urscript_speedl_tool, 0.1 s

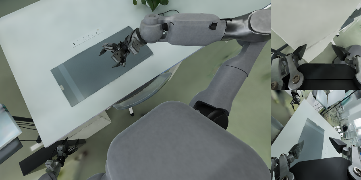R -153 624 361, -73 68 -9, -65 -65 39, 88. L -465 1071 -33, 13 59 79, 99 -9 -10, 87. Camera 915, 0 95 31, 100 0 0

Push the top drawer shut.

speedl(in_tool([0.000, 0.000, 0.000, 0.00, 0.00, 0.00]), a=5) # right
rq_move(0) # right
speedl(in_tool([0.013, -0.014, 0.016, 0.00, 0.00, 0.00]), a=5) # left
rq_move(0) # left
